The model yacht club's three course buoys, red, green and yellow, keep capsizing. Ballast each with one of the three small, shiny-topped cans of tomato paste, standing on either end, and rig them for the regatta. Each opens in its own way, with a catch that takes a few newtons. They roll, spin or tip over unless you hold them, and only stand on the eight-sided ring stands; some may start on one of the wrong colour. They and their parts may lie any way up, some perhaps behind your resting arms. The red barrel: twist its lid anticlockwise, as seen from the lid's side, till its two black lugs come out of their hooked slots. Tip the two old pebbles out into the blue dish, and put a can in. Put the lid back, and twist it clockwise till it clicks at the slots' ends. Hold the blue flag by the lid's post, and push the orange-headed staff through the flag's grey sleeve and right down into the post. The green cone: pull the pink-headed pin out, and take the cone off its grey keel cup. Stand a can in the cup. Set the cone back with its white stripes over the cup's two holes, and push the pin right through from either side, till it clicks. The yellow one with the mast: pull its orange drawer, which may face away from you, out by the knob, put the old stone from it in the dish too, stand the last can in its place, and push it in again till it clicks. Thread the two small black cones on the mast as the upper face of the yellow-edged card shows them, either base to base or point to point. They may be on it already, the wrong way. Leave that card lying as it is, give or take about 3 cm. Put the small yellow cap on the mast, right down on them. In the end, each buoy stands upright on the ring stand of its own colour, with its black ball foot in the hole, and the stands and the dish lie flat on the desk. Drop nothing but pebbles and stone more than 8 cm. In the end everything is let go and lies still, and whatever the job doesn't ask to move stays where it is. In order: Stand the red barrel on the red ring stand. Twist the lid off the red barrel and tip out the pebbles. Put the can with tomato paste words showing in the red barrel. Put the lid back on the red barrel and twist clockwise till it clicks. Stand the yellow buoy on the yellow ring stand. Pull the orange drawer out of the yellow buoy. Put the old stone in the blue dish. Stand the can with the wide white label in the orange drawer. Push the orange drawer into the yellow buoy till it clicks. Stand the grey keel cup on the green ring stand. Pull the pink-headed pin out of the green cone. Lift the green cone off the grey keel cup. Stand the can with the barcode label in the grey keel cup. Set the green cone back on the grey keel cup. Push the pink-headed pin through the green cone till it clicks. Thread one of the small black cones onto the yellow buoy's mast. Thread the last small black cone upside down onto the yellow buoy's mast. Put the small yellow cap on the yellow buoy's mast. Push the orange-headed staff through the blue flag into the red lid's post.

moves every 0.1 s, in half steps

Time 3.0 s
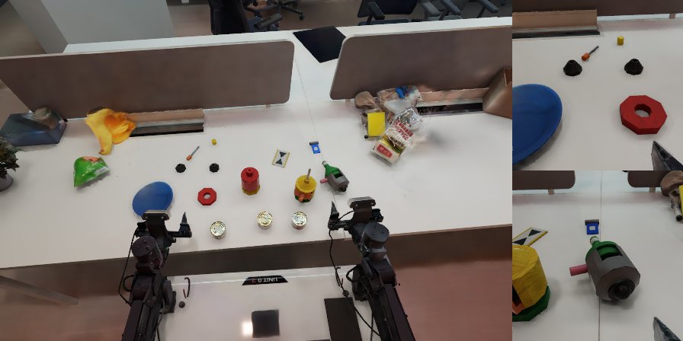C555 R575700357488525596599503512088 L432699348502525597600501498088

L517484511502510500500
L532466525502518498500
L559438547508532497500
L573420564514540495500
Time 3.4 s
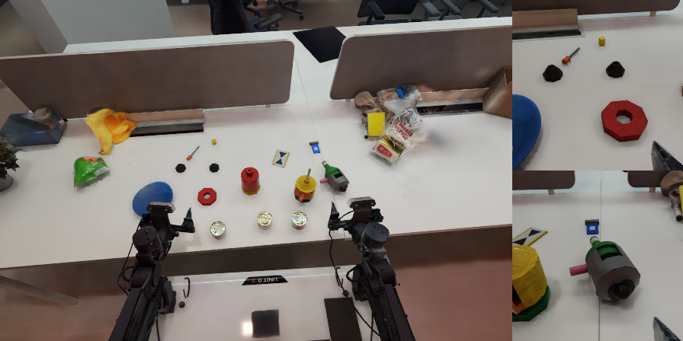C555 R575700357488525596599503512088 L437697351511528595599499489088

L588428581516546495500
L593438590518548495500
L599460590518548495500
L601476588518548495500
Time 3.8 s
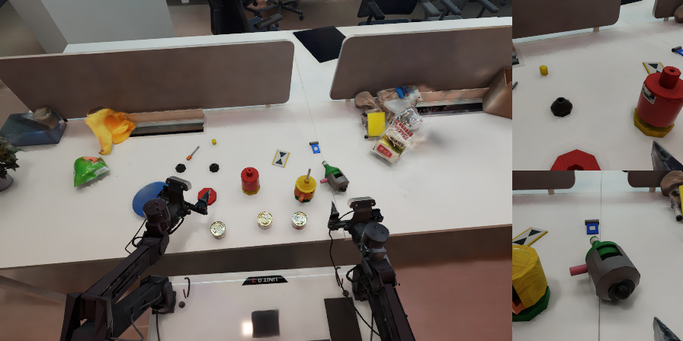C555 R575700357488525596599503512088 L456691369542524587590496457088

L602502578518548495500
L601520570518546495500
L598544552518544495500
L595556538518542495500
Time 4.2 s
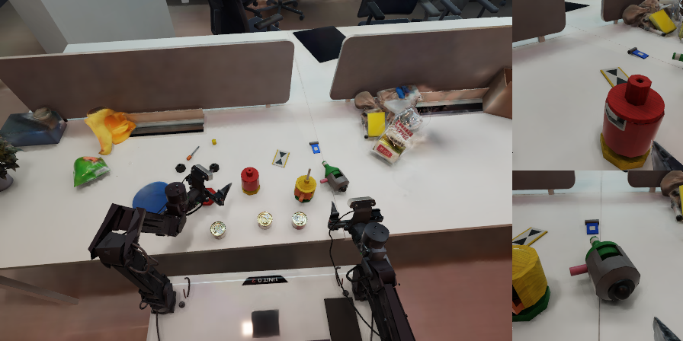C555 R575700357488525596599503512088 L473700382566518573575496434088

L583564517516538495500
L574562506514534495500
L552546496512526495500
L537532493510520497500
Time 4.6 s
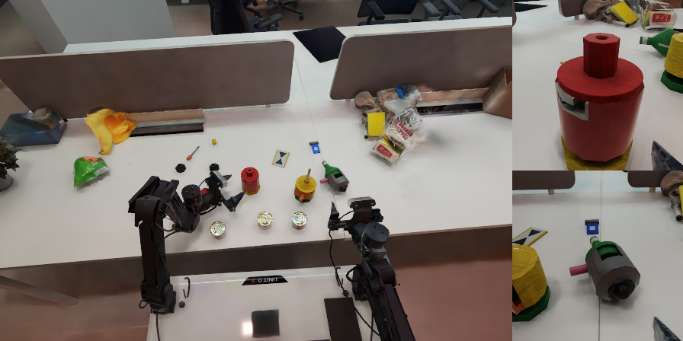C555 R575700357488525596599503512088 L485714383579513561561497421088

L519510493508512499500
L510498497506506498500
L504492498506502498500
L504494496
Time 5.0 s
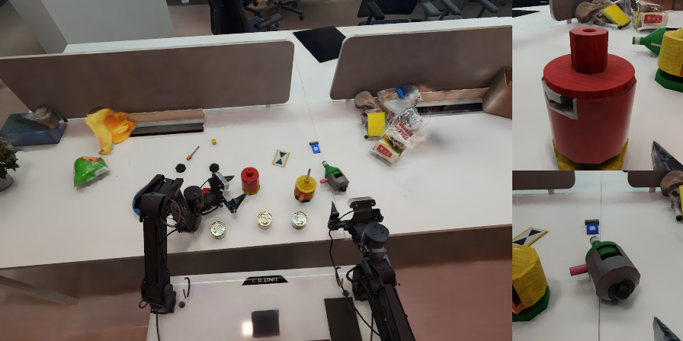C555 R575700357488525596599503512088 L487714383580511559559499419088

L502496496
L502498498
hold
hold
L521498512500504500500
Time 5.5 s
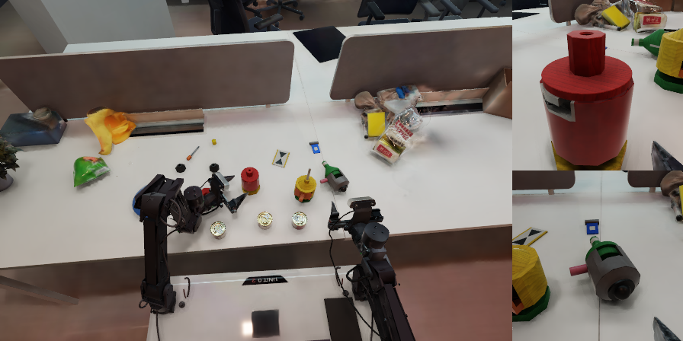C555 R575700357488525596599503512088 L487714383581510558558500419088

L540498525502508500500
L550504530
L546510530
L534508525
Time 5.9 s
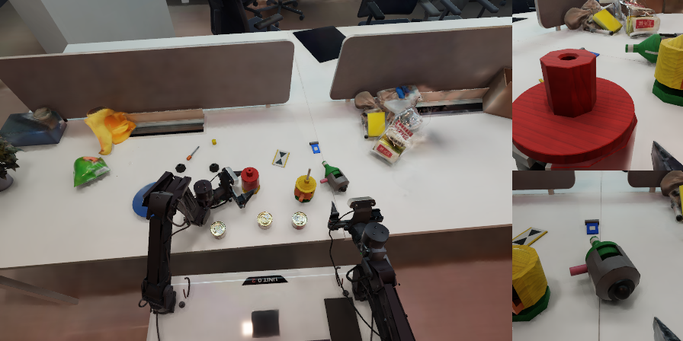C555 R575700357488525596599503512088 L496714388583509554555501416088

L524506522
L511506513
L504506506
L500504502
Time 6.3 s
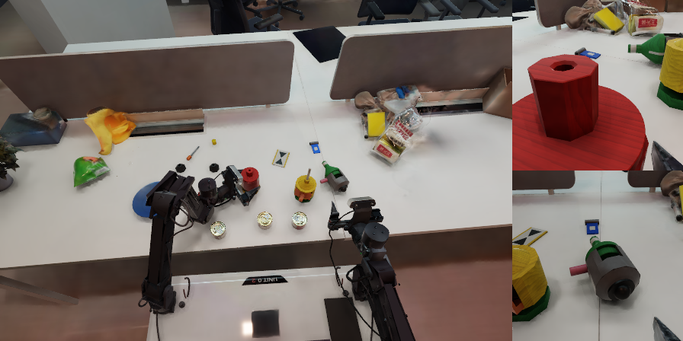C555 R575700357488525596599503512088 L499714389583509555555501417088

L498504504
L498502504
hold
L500502502500498500460
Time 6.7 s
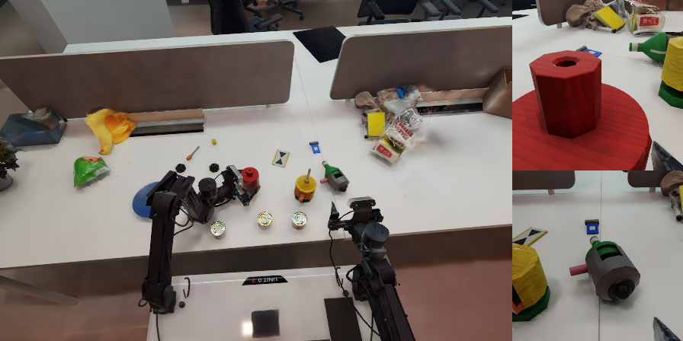C555 R575700357488525596599503512088 L498715390583510555556501417082

L500500502500498500460
L500498500500500500460
L500498500500500500460
L500498500500500500460
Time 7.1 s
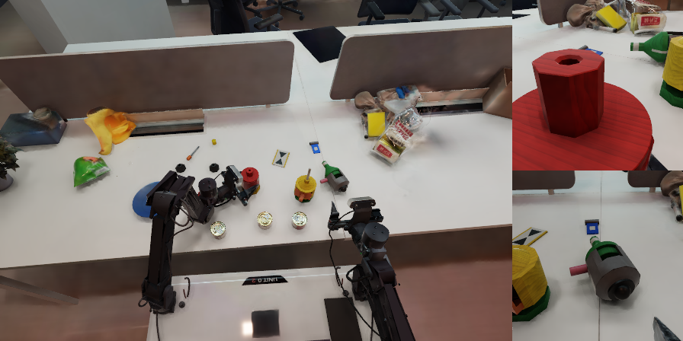C555 R575700357488525596599503512088 L498715390582510556556501417068

L500498500500500500460
hold
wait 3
R488492501499492488500 L500476500
R476482500496482474500 L502452498
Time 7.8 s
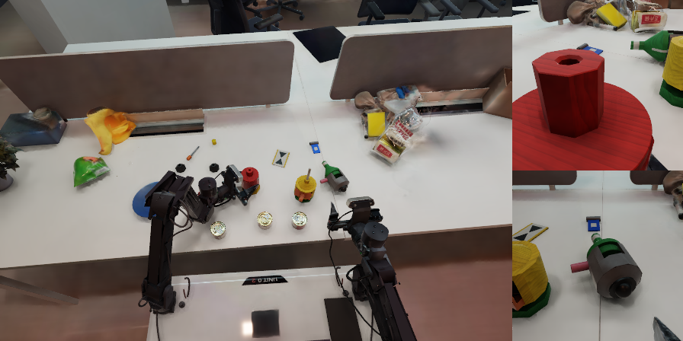C555 R574700357486528595599500515088 L498714390582512556556499417068

R460464503497470456500 L522444496517502509490
R448456504500460444500 L542448495532504521490
R439458509501454438460 L565462487549506536490
R439460511503454434460 L573464486561506545490
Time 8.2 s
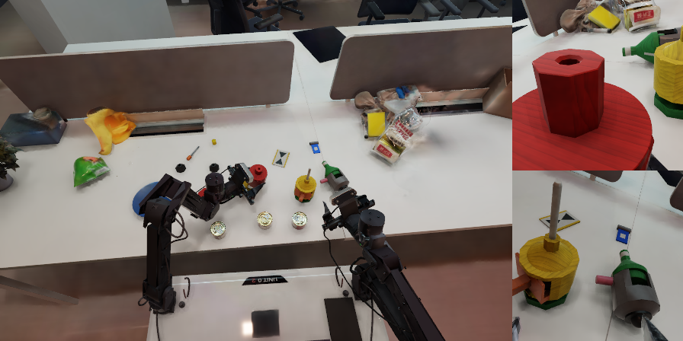C555 R563693358472536589586469540066 L507707388582515555552523418068

R435464513507452434471 L578460480566506549490
R433468515509450437490 L576458478568508552490
R428474516511448439500 L570458475564508549490
R424474516513446439500 L564460473562508547490
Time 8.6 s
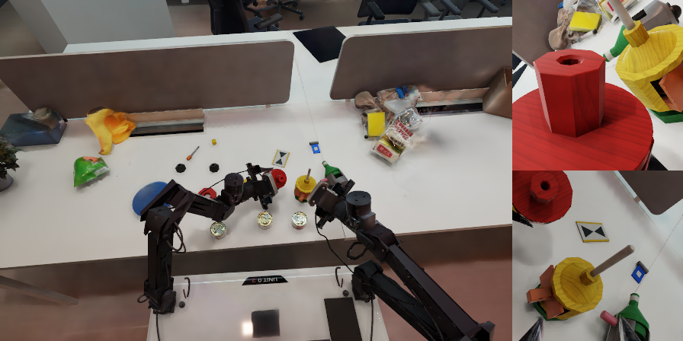C555 R551688360461545580557443560047 L520704383581520556534562429068

R423480514515446443500 L546466480549506536490
R427484512516448449500 L533468485538506525490
R443492510513460461500 L516474497523502512490
R456494505510470471500 L506476504514500503490
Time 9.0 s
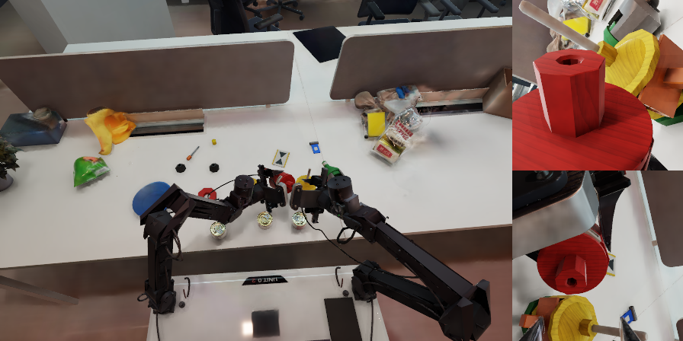C555 R537686363452554569513426566047 L526702379579524556515581444068

R476496500507484485500 L504478506508500497490
R492496499505494492500 L504476504506500494490
R500494502 L504474504506500494490
R500494502 L504474504506500494490
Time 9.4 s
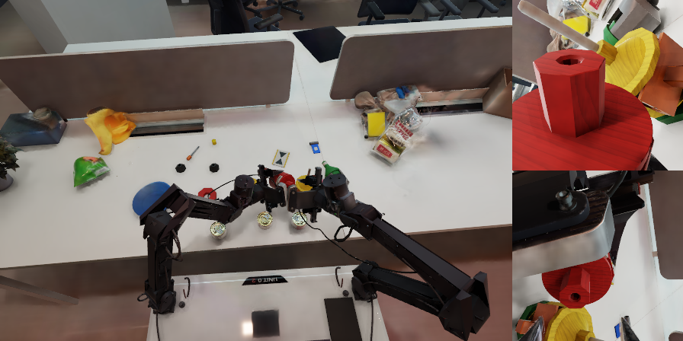C555 R535686363451555568506425566047 L526701379579524557515582444068

R500496502 L504478504506500494490
L504486502504500496490
L502494500
hold
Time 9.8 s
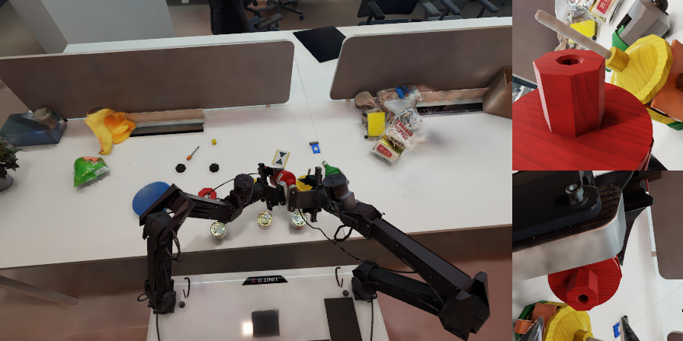C555 R535686363452555568506424565047 L526699380579521557517583446068

hold
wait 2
R489510511498500502500
R478522524498498504500
R474524530
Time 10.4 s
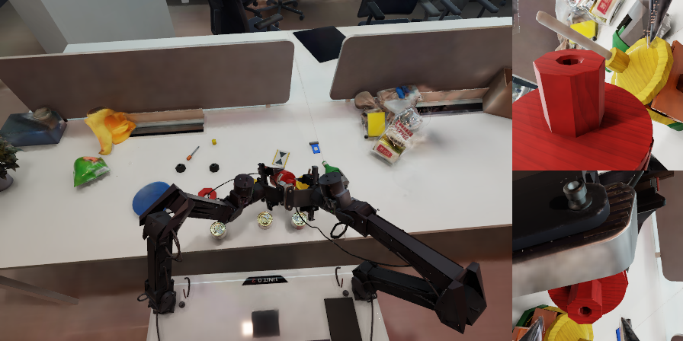C555 R533688365452556567505425566047 L527699379579521557517583446068

R474518530
R480516525
R482514519
R489504509
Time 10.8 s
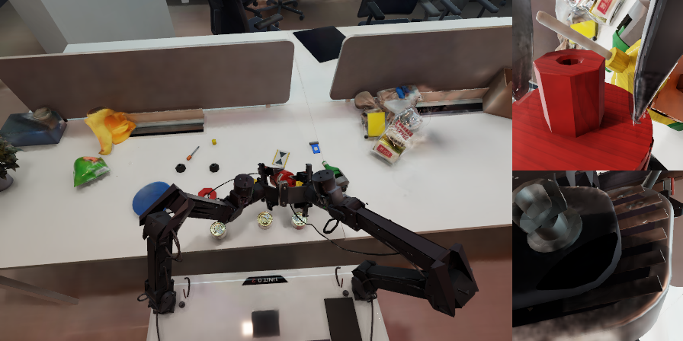C555 R530692370451556567505425566047 L527699380579521557517583446068

R494500504
hold
hold
R498498500500500502460
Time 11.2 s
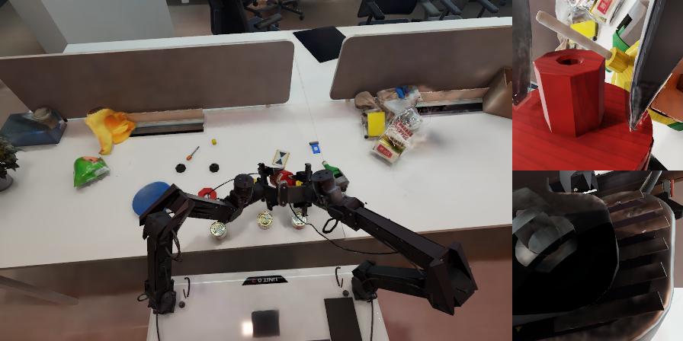C555 R529692370451555567506425566040 L527699380579521557517583446068

R498498500500500502460
R498500500500500502468
R498500500500500502478
R498500500500500502478
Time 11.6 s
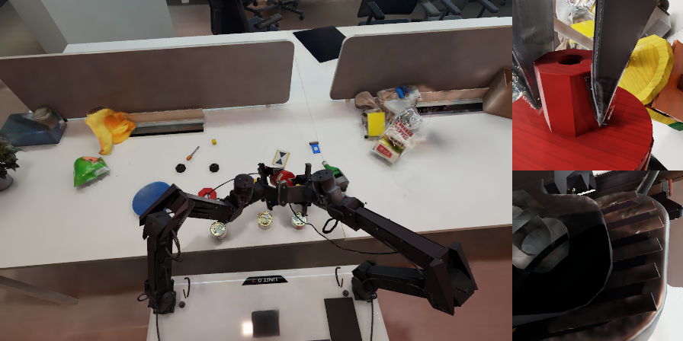C555 R529692370451555568506425566024 L527699380579521557517583446068

R500500498500500502478
hold
hold
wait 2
R498500498505492492490
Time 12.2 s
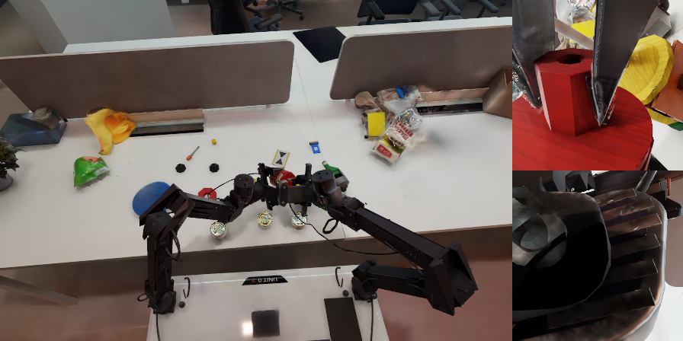C555 R529692370451555568506425565024 L526699380579521557517583446068

R498500500511486483490
R500500500522476470490
R500500500529470460490
R500500500534464455490
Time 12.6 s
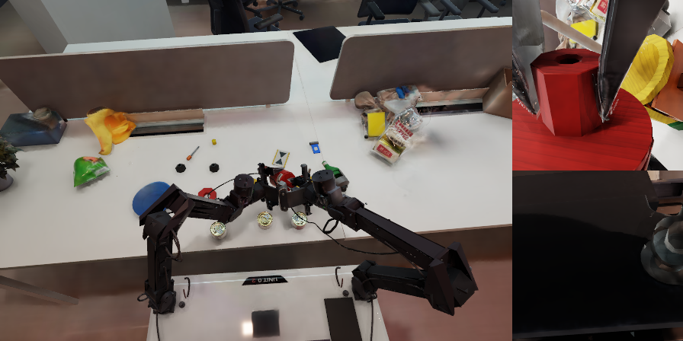C555 R529692370450554568484418555024 L526699380579521557517583446068

R500502500536462451490
R500502498534464455490
R500502498531468458490
R500500500525474466490
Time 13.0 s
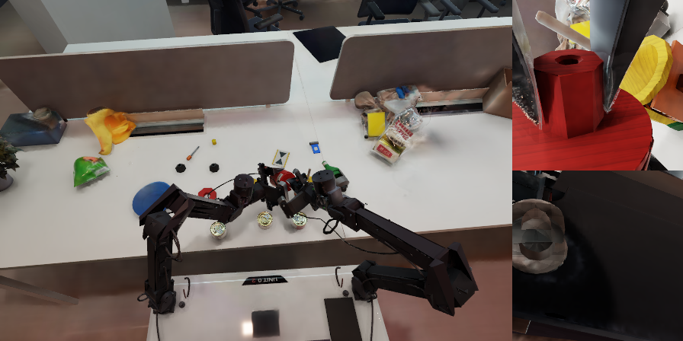C555 R529692370450554568454417532024 L527699379579521557517583446068

R500500500518480473490
R500502498509488485490
R500502498505494492490
R507496491500498496490
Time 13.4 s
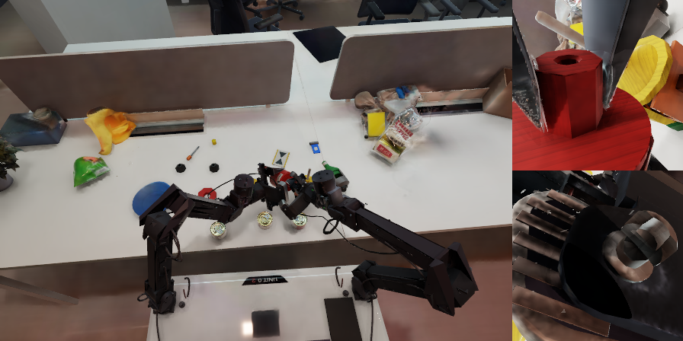C555 R529692370450554568446419524024 L527699379579521557517583446068

R513488483498500498490
R516486479498502500490
R516486479 L496502506
R509492487 L498502506
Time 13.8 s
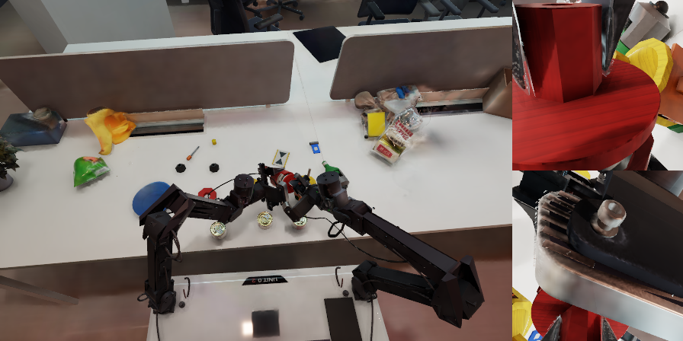C555 R531689367449554568447419525024 L527699379579521557517583447068

R508502495
R506504500
R506502502
R504502502
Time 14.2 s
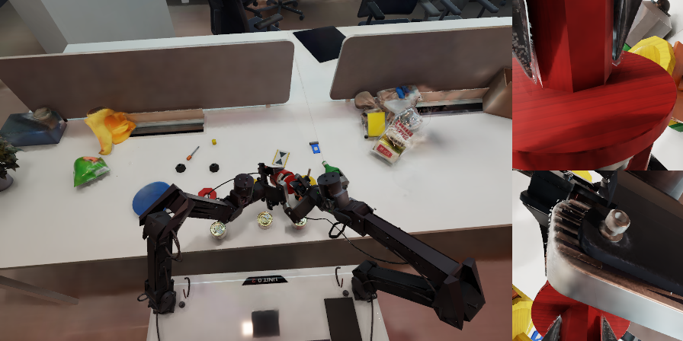C555 R532689366449554567447419525024 L527699380579521557517583447068

R504502502
R504500502
R504500502
hold
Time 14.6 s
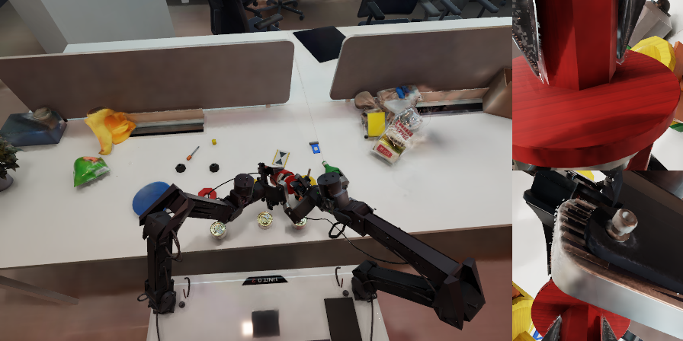C555 R532689366450555567446420526024 L527699380579521557517583447068

hold
hold
R517498487492502497490 L472504496494496502490
R534498473486504495490 L444508494488492503490
R557526468467512485490 L404514490480484504490
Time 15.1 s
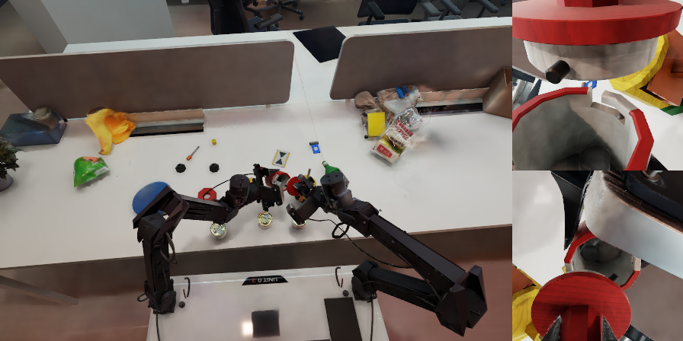C555 R535688364452557566445421529024 L522700379578524558517581444068

R569556469448518476490 L382514491473480506490
R579580466436522469490 L369518486469480508490
R583586462432522469490 L365522483467480507490
R585584461432524469490 L365526479467480507490
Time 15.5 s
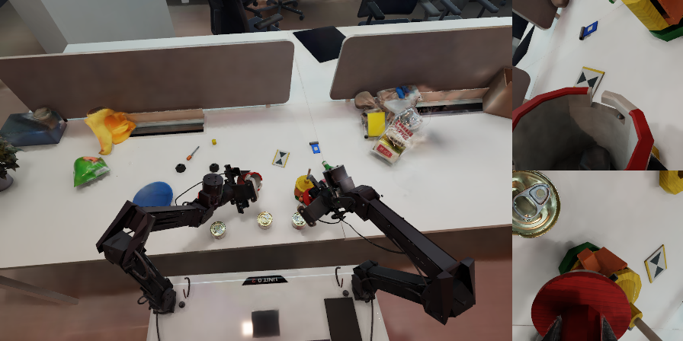C555 R551701360476587543440452564024 L494701378565539565524571434068

R584580458432522469490 L365528479465480507490
R579572460436522471490 L368526475465482507490
R575566462438520473490 L366528473463482507490
R553560470455514480490 L366530473463482509490
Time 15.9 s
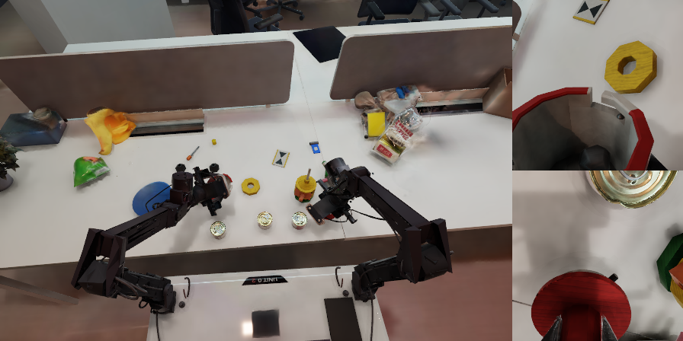C555 R565714355496599510446490584024 L467703375552554566533558426068

R532556474471506488490 L368530472463484509490
R514544481486502495490 L372524472465484507490
R507534487492500497490 L372520472467484505490
R503518490 L374522470465484505490
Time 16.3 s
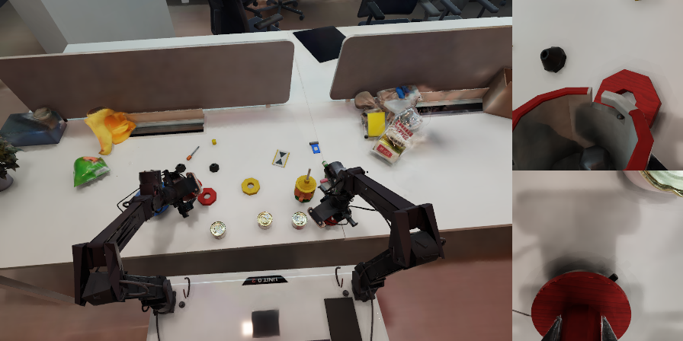C555 R568721353500600502448498585024 L440706373538570561543545422068

R503510490 L374522470465484505490
R503506488 L376522468466484503490
R503506488 L376520470466484503490
R505506486494498498521 L378520470466484501490
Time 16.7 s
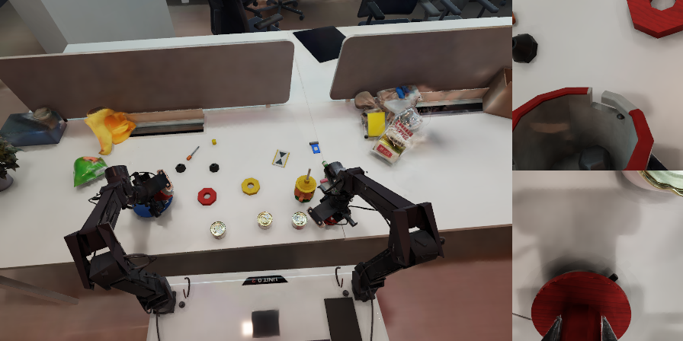C555 R568722354500600503448498585025 L414708370526582551553532421068

R505504486494498498521 L376520470466482503490
R503502488496500500517 L386520469465482505490
R501502492 L400518472465484509490
R500502496 L444512477464490521490
